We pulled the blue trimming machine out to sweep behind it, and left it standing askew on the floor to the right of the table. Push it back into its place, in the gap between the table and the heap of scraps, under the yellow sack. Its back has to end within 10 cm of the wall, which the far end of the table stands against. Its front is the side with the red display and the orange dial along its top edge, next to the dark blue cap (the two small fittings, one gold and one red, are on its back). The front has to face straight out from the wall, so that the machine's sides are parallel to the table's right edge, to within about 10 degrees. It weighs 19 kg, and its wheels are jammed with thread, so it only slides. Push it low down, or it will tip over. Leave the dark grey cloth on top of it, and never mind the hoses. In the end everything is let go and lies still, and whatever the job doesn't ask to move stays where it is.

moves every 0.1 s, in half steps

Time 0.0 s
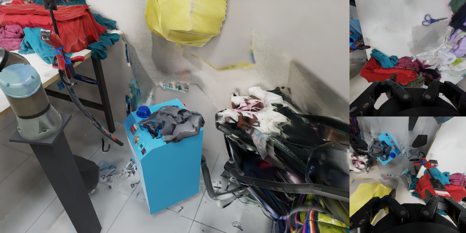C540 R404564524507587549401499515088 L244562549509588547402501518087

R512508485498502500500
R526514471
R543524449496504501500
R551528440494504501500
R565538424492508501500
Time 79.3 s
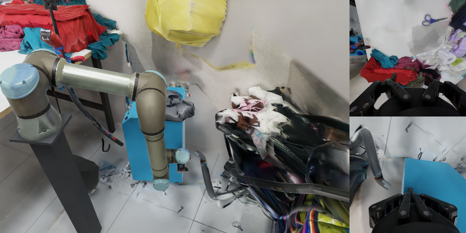C540 R508802508497578562400499496000 L244562549509588547402501518087

R513488512
R515488512502496498500
R515488512
R514488514
R512486514
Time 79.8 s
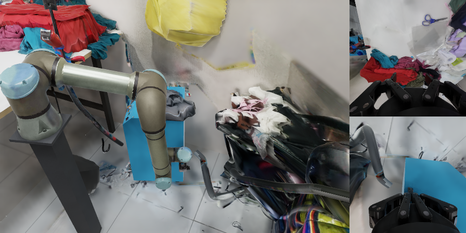C540 R510801509496578563400499495000 L244562549509588547402501518087

R512488514
R509490509
R507492509
R505494507
R503494506
R503494505
R503494505
R503496505
R503496505
R503496505
R503496505
R503496505
R503496505
R503496505
R503494506500498500500
R505492509
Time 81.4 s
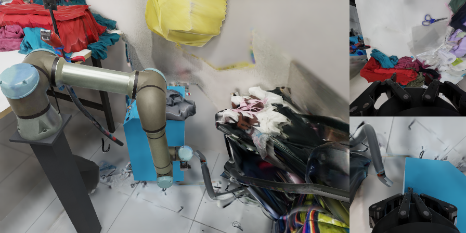C540 R511800510496578563400499495000 L244562549509588547402501518087

R507490509500496498500
R509490511
R509488511
R511488512502498500500
R509488511500496500500
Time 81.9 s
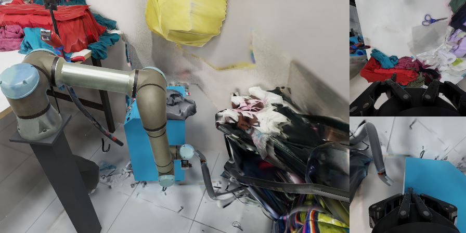C540 R512799511495578563400499493000 L244562549509588547402501518087

R509488511
R510488514
R510488514502496498500
R510488515
R510488515
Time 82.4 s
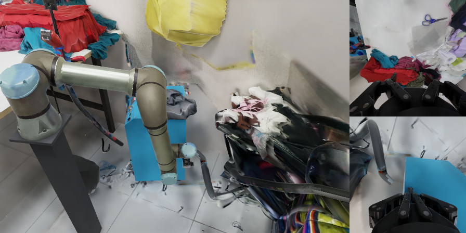C540 R514798513494578562400500491000 L244562549509588547402501518087

R512488516502496500500
R510488514
R510488514
R510486515500498498500
R512488516
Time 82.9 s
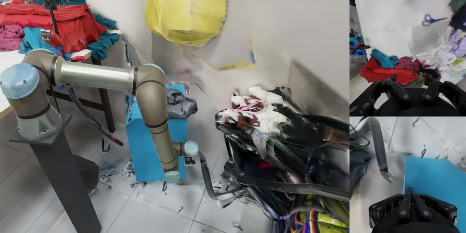C540 R515796515493578562401500489000 L244562549509588547402501518087

R510488515500496498500
R510488514
R510488514502496500500
R510488515502496500500
R510488515
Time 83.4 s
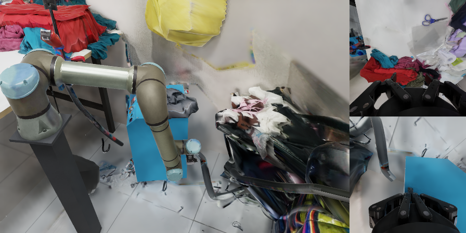C540 R517795516491578562401499487000 L244562549509588547402501518087

R510486515500496498500
R510488515
R510488515
R510488515502496500500
R510488515
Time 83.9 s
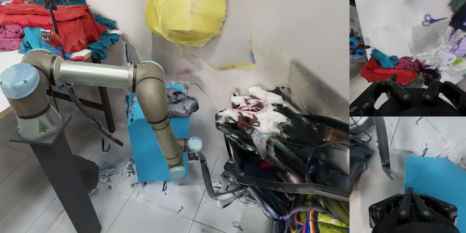C540 R519794518490578562401499485000 L244562549509588547402501518087

R510488515
R510488515500496498500
R510486515
R510486517
R508488517
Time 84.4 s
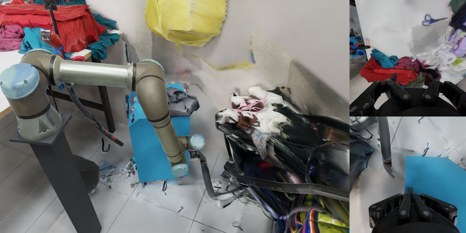C540 R520792520489578562401500483000 L244562549509588547402501518087

R508488517502496500500
R508488515
R508488515
R510488515
R510488517500496498500
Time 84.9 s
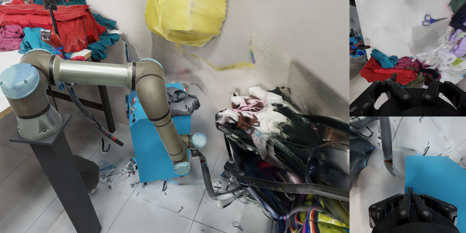C540 R522791522488578562402499481000 L244562549509588547402501518087

R510486517
R508486517
R508488515
R508488515502498500500
R508488517
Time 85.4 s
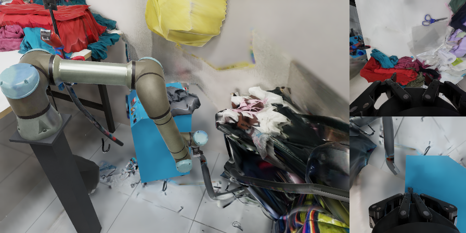C540 R523790524487578561402499480000 L244562549509588547402501518087

R508488517502496500500
R508488517
R508488517
R508486517500496498500
R508486517
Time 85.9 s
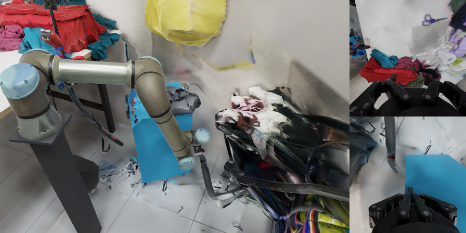C540 R524788526486578561402499478000 L244562549509588547402501518087

R508488517
R506488517
R506488517
R506488517502496500500
R506488517
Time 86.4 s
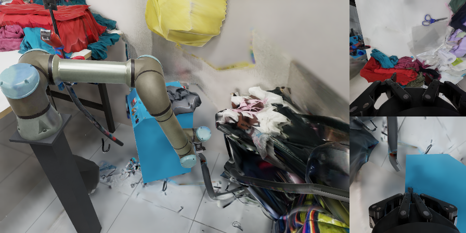C540 R526787528485578561403499476000 L244562549509588547402501518087

R505488519
R504488519
R505488519
R506488517500496500500
R506490517
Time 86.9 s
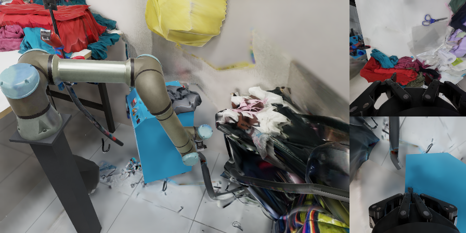C540 R527785530484578561403499475000 L244562549509588547402501518087

R506488517
R505488519
R506488517
R505488519502496498500
R504488517
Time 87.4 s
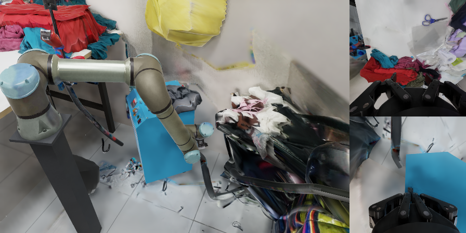C540 R528784532483578560403500474000 L244562549509588547402501518087

R505488519
R504488519
R505488519
R504488519
R504488519500496500500
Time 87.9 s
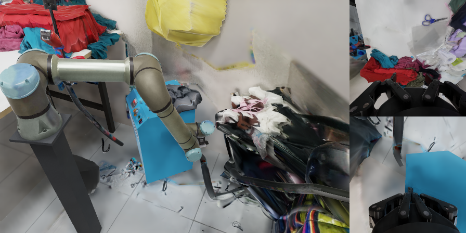C540 R529783535483578560404500473000 L244562549509588547402501518087

R504488519
R504488517
R504488519
R504488519
R504488519
